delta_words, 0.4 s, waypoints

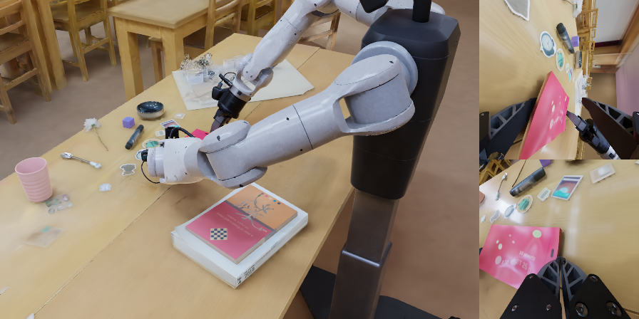R -83 817 1336, -57 81 -16, 32 40 86, 0. L -191 784 1193, -8 41 91, -4 -91 41, 82. Camera 829, 0 57 82, 100 0 0

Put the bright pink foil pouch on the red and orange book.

R right 4 up 4 away 5 tipaway 0 L right 15 down 2 away 10 tipnear 1 tipright 1 close 49
